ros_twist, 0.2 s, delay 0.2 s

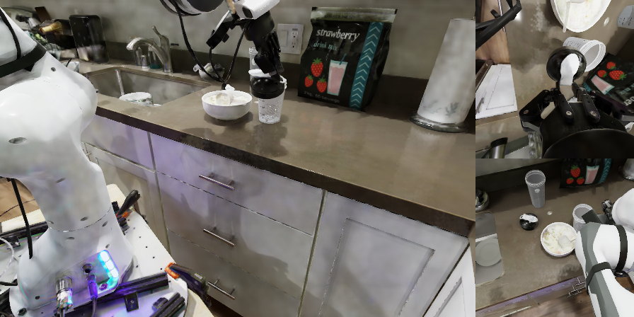R 527 0 180, 48 -13 -87, 78 52 35, 36. Camera -23 -498 352, 55 66 -51, 77 -64 0

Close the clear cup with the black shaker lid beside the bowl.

twist: {linear: {x: 0.000, y: 0.000, z: 0.004}, angular: {x: 0.00, y: 0.00, z: 0.00}}
gripper: {position: 0.000}
